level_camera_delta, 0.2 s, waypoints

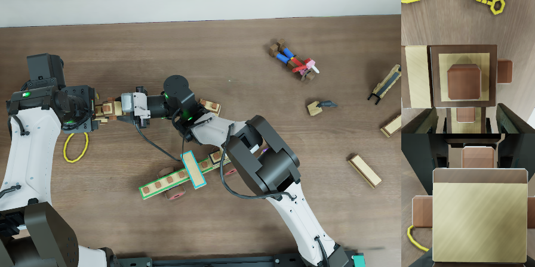R -220 757 346, -100 1 -8, -7 -37 93, 31. L -257 744 337, 15 91 38, -7 -37 93, 46. Camera 896, 0 94 35, 100 0 0

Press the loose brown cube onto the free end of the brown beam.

R500500500500500500469 L501508503500499500501
